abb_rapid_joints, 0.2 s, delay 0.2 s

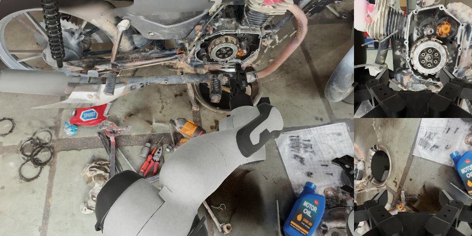R joints -7 -61 -47 -161 -17 133 -12, 291 -459 437, 55 10 -83, -75 -38 -55, 85. L joints -44 21 2 -110 124 123 -97, 655 -183 459, 100 4 1, 1 0 -100, 85. Camera 79 53 1233, 46 -3 -89, -3 -100 2
T_ROB_R: MoveAbsJ [-7.3,-60.9,-46.5,-160.9,-17.4,132.8,-12.2], vmax, fine, tool0;
T_ROB_R: g_MoveTo 84.9;
T_ROB_L: MoveAbsJ [-44.0,20.7,2.4,-110.2,124.0,123.1,-96.9], vmax, fine, tool0;
T_ROB_L: g_MoveTo 84.9;

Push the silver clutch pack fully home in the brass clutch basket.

T_ROB_L: MoveAbsJ [-43.8,20.8,2.5,-110.7,124.1,123.0,-97.2], vmax, fine, tool0;
T_ROB_L: g_MoveTo 85.0;
